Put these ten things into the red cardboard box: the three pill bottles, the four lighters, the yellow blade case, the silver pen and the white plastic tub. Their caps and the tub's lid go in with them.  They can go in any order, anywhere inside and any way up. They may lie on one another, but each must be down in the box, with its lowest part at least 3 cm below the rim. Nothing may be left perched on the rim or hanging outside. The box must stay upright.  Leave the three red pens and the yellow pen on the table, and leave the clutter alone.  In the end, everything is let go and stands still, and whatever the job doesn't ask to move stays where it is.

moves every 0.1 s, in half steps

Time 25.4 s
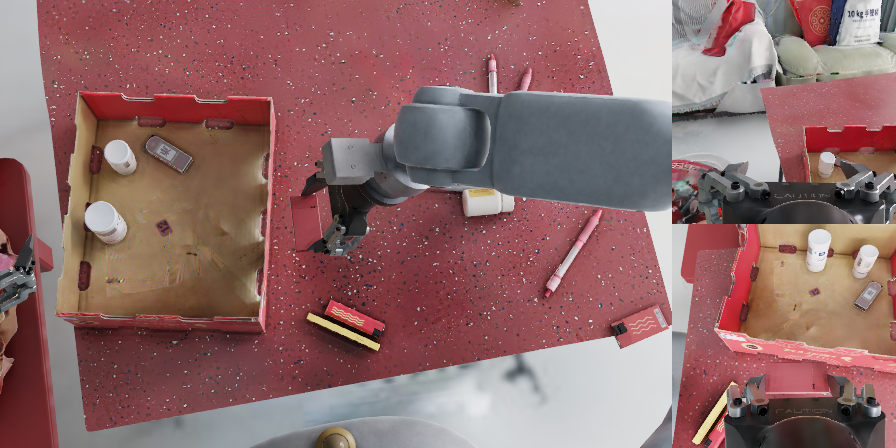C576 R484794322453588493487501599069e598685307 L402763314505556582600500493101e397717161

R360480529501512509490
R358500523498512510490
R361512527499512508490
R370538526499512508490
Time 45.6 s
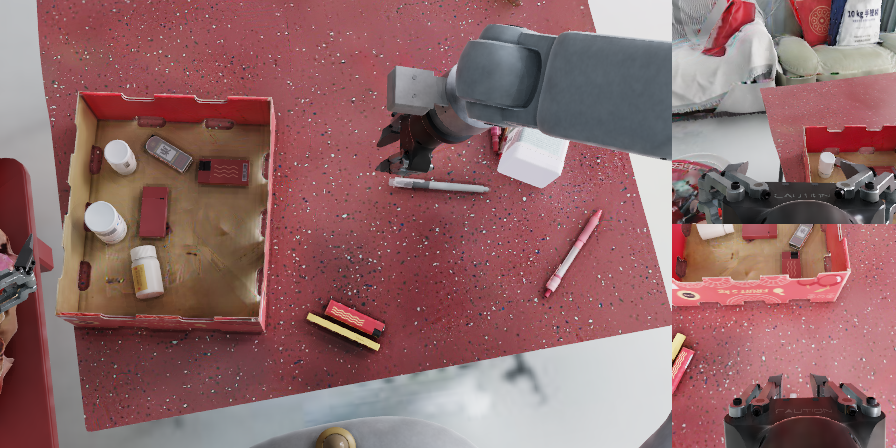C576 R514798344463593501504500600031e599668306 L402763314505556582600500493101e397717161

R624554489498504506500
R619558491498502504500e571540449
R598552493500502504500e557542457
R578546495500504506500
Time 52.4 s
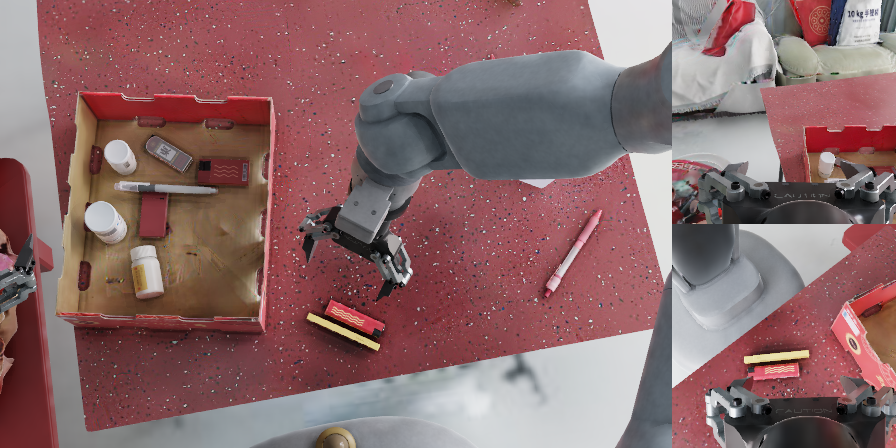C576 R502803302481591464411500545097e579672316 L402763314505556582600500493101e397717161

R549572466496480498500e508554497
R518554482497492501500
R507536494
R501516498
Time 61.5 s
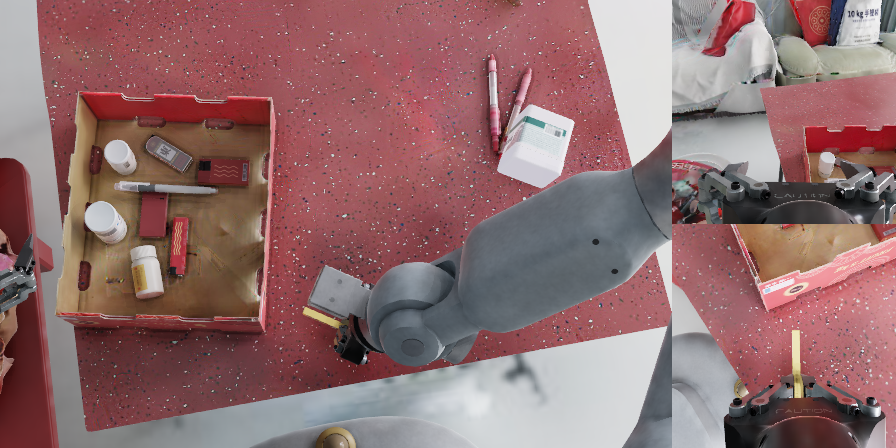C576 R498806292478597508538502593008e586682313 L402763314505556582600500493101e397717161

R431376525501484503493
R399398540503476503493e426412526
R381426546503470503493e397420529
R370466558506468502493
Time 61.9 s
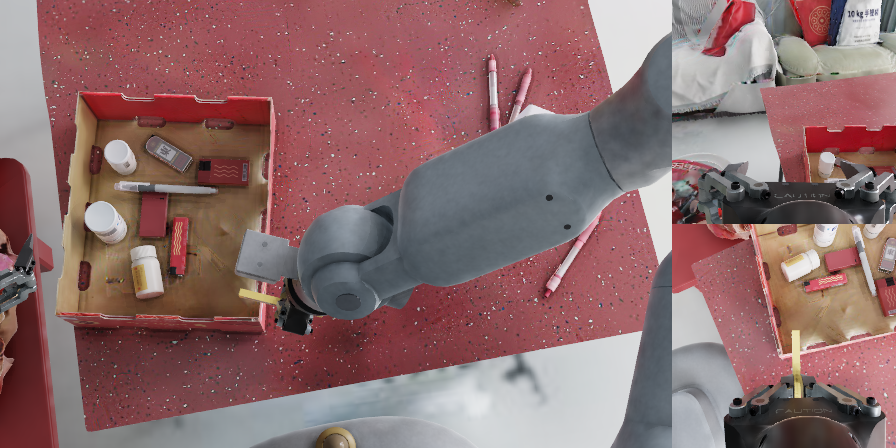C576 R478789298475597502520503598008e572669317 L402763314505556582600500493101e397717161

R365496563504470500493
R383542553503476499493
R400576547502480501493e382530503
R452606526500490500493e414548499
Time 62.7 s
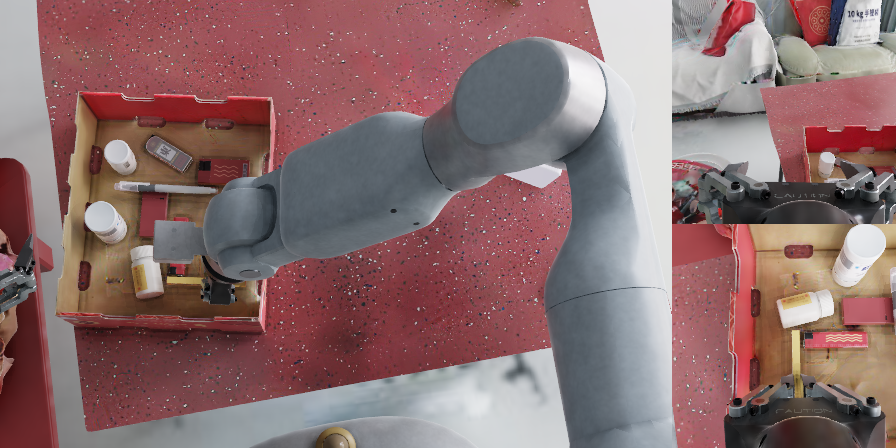C576 R456817307474597499502501600008e543683318 L402763314505556582600500493101e397717161

R502534501
R497514501500500500514
R498506499500500500511
R498500499500500500509
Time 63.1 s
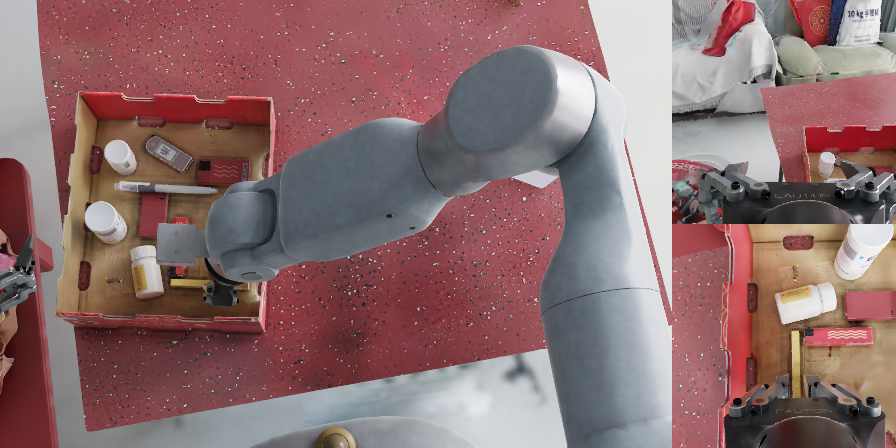C576 R456820307475597500502501600018e542685318 L402763314505556582600500493101e397717161

hold
hold
hold
R500484500
R500468500
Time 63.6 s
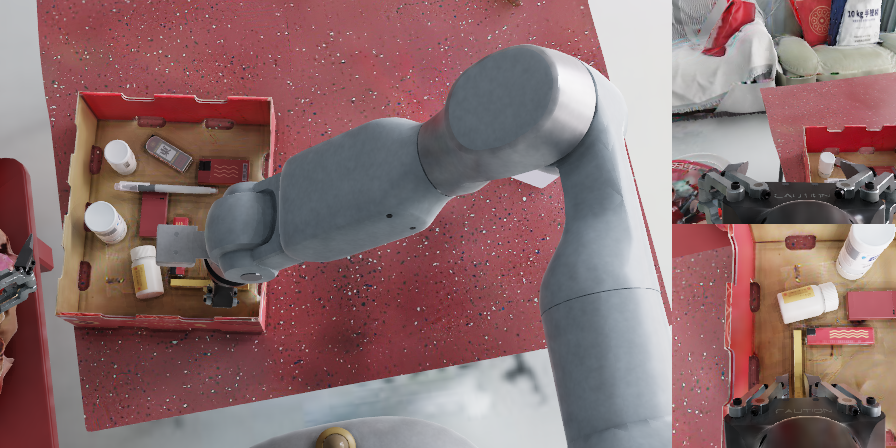C576 R456819307475597499502501600018e543684318 L402763314505556582600500493101e397717161

R510426508
R521398511501502503500
R552388526503506503500
R579396529500508504500
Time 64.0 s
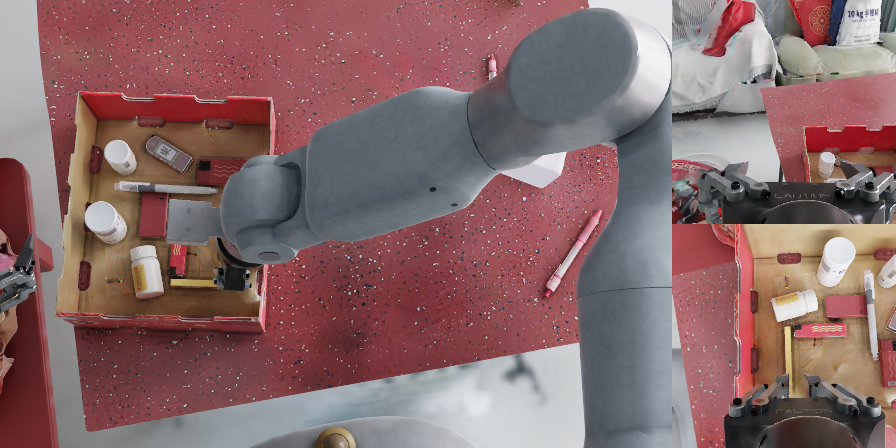C576 R464800310474596500505501600018e555671319 L402763314505556582600500493101e397717161

R607418540500510504510
R619438541500510504510e615418474
R629462543500512504524e612430466
R632472548502512505518
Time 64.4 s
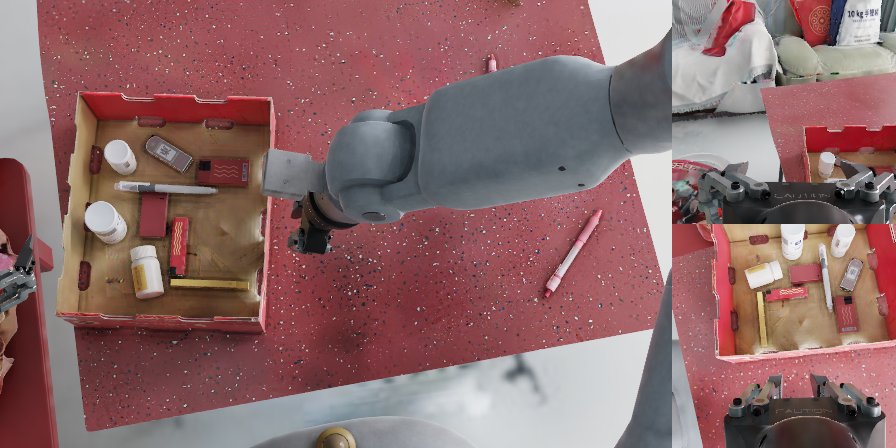C576 R487789320470595503512501599037e578657314 L402763314505556582600500493101e397717161

R636488548500512504529
R634494547500514504520
R633500549500514504530
R633504549502514505520
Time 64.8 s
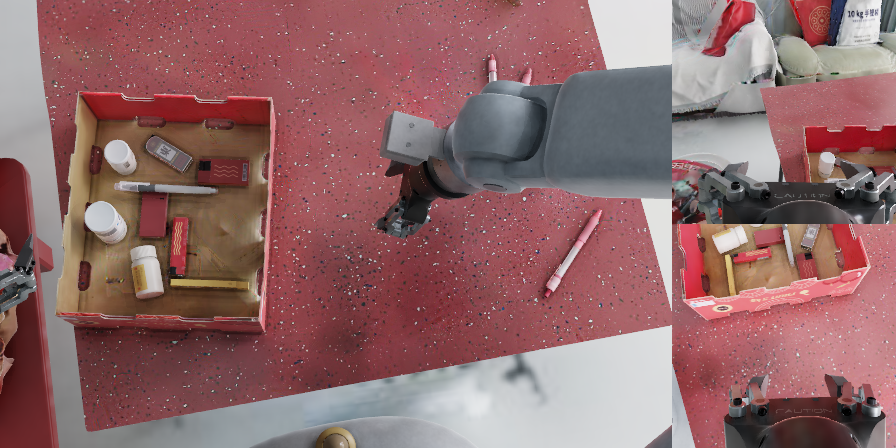C576 R514788329467594506520501598070e601653303 L402763314505556582600500493101e397717161

R634512553502514505530
R634516553502514505520
R635518556502516505516e581530434
R635520556502516505506e575538434
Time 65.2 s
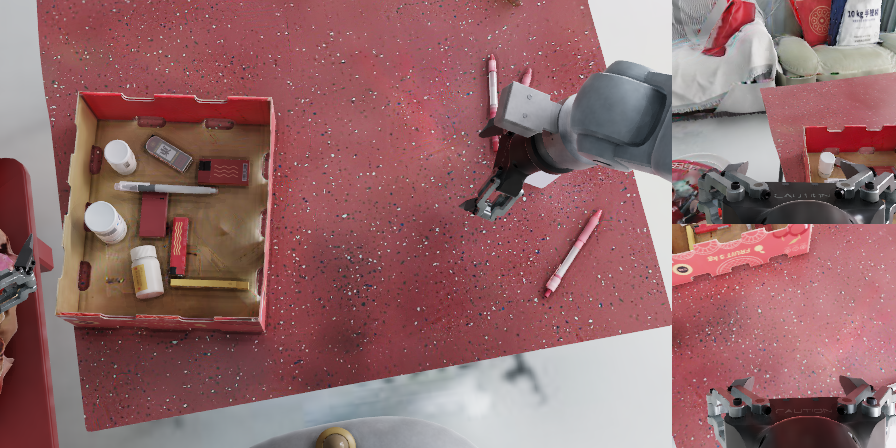C576 R541792339464593510529501596096e616656291 L402763314505556582600500493101e397717161

R631526554502516505500
R630528552503514503500
R614528543501512503500
R598526536501510503500e526534474
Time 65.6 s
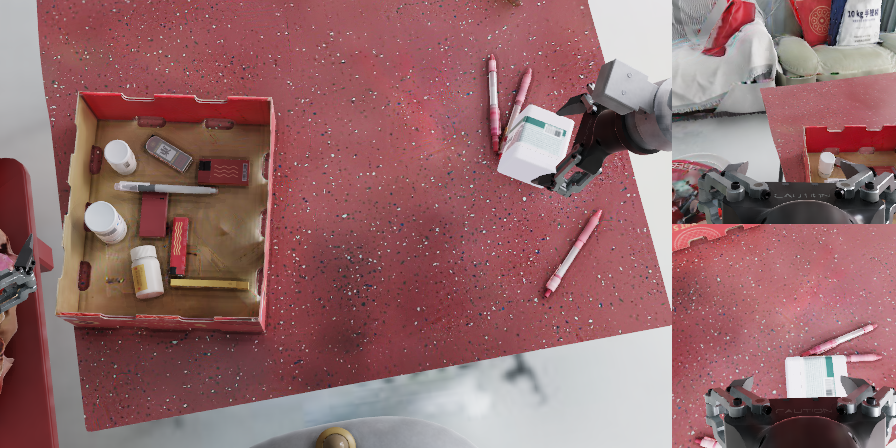C576 R564797348462591514536501593097e624661283 L402763314505556582600500493101e397717161

R565518525502506501500e520530478
R542510518502506501500
R513502510
R507500505
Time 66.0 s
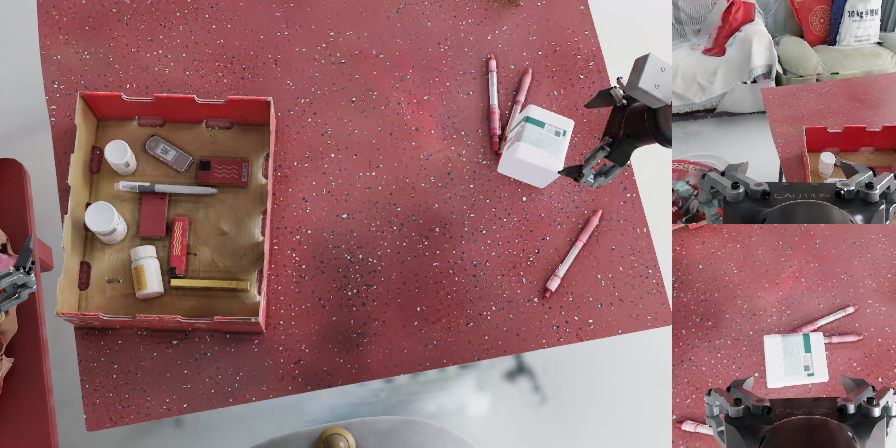C576 R571799351462591515539501592097e626665282 L402763314505556582600500493101e397717161

hold
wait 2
R491510505499496502500
R484524508499492502500
R474546511500492500500
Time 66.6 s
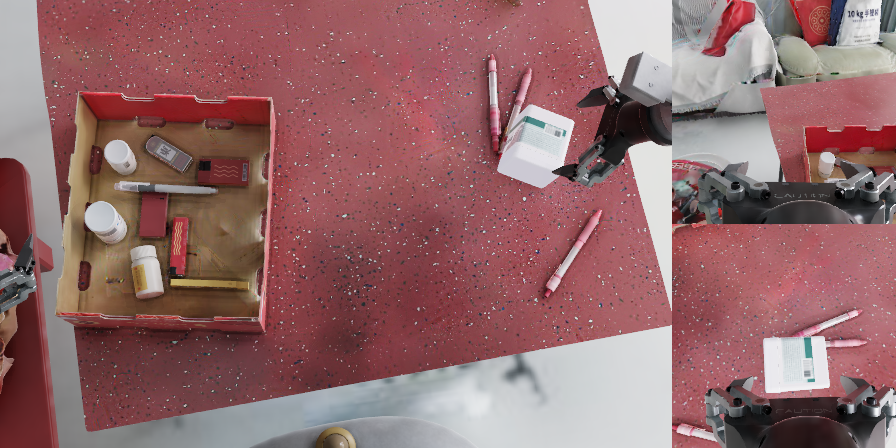C576 R569802352460591514535501594097e623666285 L402763314505556582600500493101e397717161

R470560514
R475558509
R482550506
R490534504e488528512
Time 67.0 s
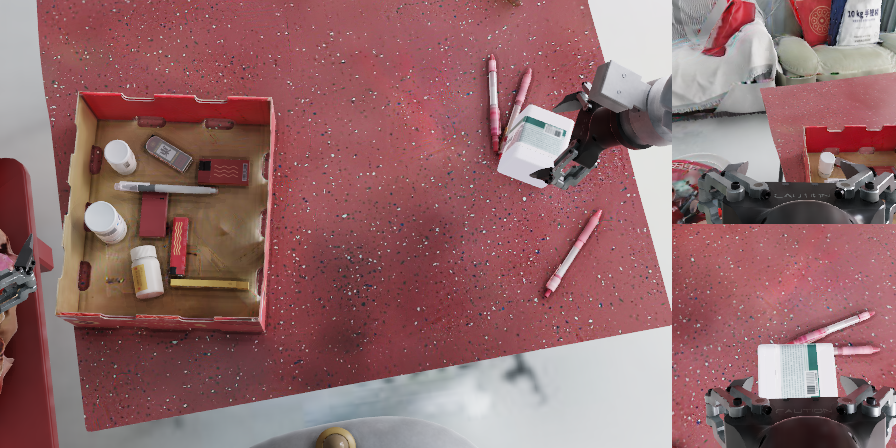C576 R564812354460591514534501594097e617671293 L402763314505556582600500493101e397717161

R492522503e496522505
R497508503500498500468
R500504500501498498468
R497500501500500500476
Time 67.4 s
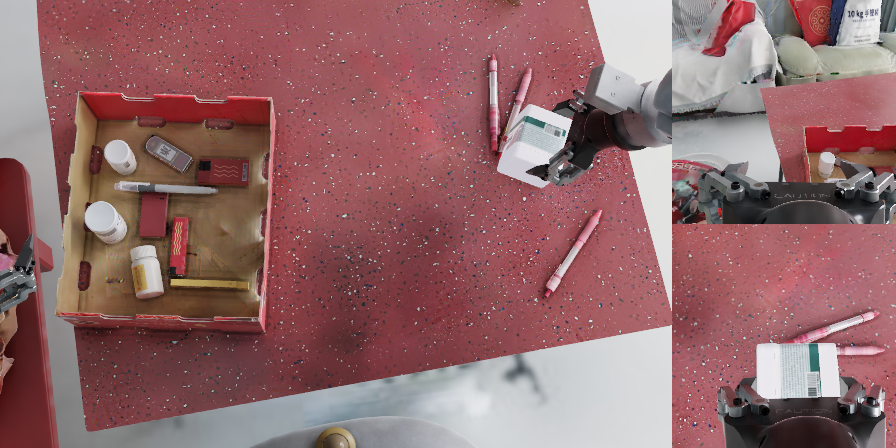C576 R564814354460591513534501594082e617674293 L402763314505556582600500493101e397717161

R497500501500500500484
R497500501500500500484
R498500499500500500484
R498486499
R498470499
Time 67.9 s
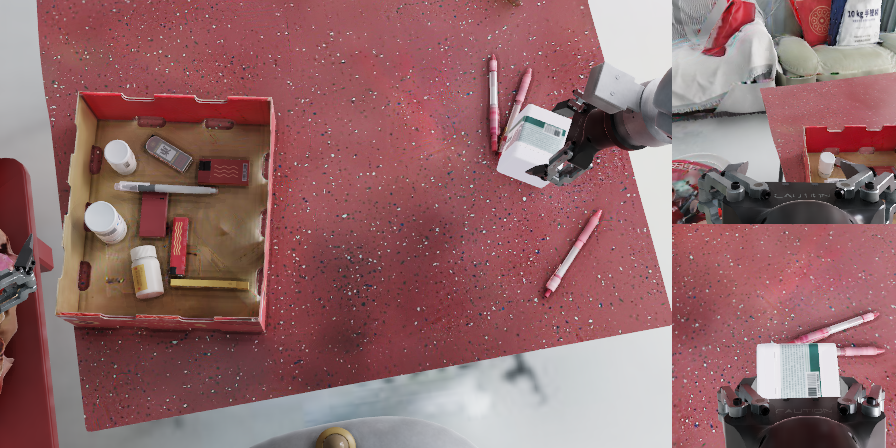C576 R564812354461591513534501594082e617673292 L402763314505556582600500493101e397717161

R477442497500498500490
R457422489500496500490
R412424478502490501490
R386438468501488503490e506490492
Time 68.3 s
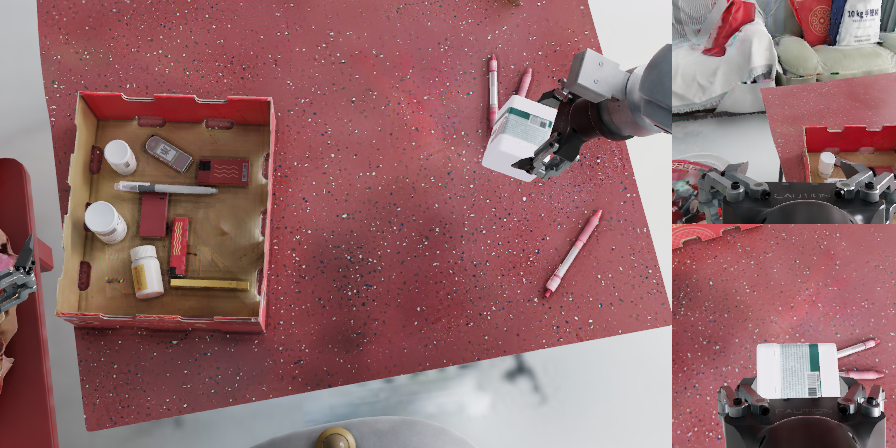C576 R553800351461591512531501595082e619667290 L402763314505556582600500493101e397717161

R365450459501486503490e496504505
R364456463501488503490
R362464456499486502490
R363466458499486502490
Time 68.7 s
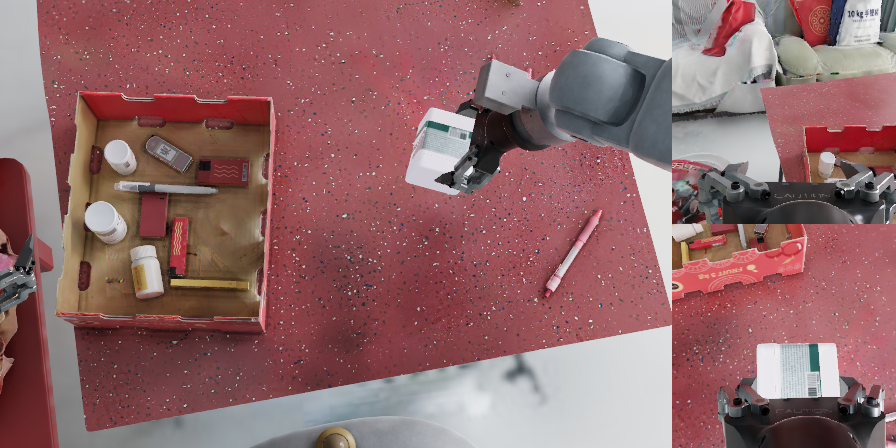C576 R527792344460591509523501597082e615667294 L402763314505556582600500493101e397717161

R365468459499488502490e456510543
R366472457500486500490e449514546
R365478455499486502490
R364480457499486502490
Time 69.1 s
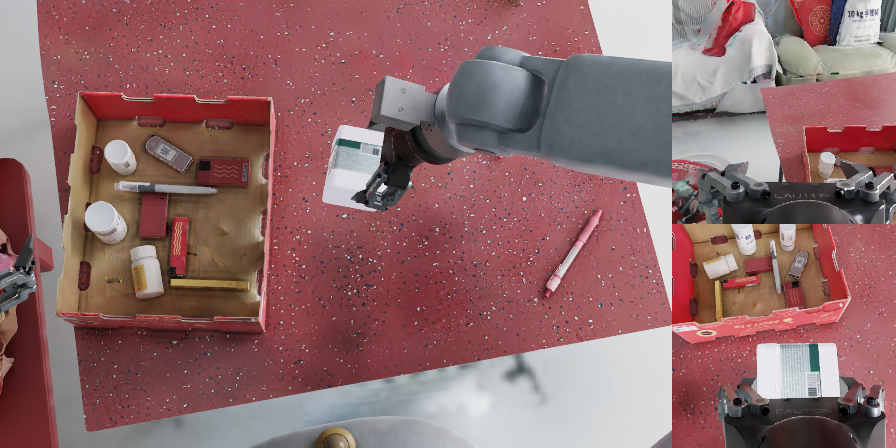C576 R500786336459591505515501599082e603668304 L402763314505556582600500493101e397717161

R368486458500488500490
R368488458500488500490
R368496458500486500490
R368502463502488501490e385506543
